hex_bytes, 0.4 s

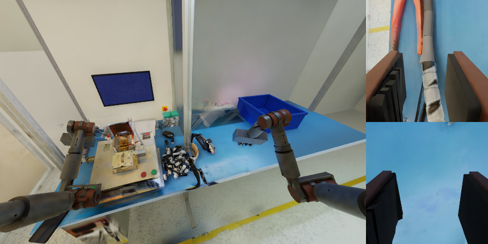R 349 530 544, 11 87 49, 98 0 -22, 32. L -657 575 575, -44 83 36, 90 37 25, 21. Base. Head 0 34. Camera 684, -1 57 82, 100 2 0

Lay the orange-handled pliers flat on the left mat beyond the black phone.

8008008008008008008F6765749A3E96E50D7EFB778008007F9800800
